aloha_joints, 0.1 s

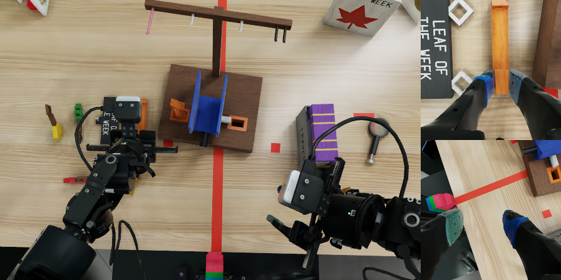R joints 20 80 -60 125 52 21 -23, 172 -93 190, 17 65 -74, 93 -36 -10, 38. L joints -11 -22 34 70 -36 20 35, 319 148 12, 51 -4 -86, -2 -100 3, 14. Camera 132 7 822, 22 0 -98, 1 -100 0
[-0.183, -0.388, 0.596, 1.230, -0.635, 0.348, 0.612, 0.15, 0.346, 1.390, -1.045, 2.174, 0.912, 0.360, -0.395, 0.40]

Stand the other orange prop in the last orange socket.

[-0.183, -0.388, 0.596, 1.230, -0.635, 0.348, 0.612, 0.00, 0.414, 1.152, -1.030, 2.039, 1.132, 0.373, -0.523, 0.41]
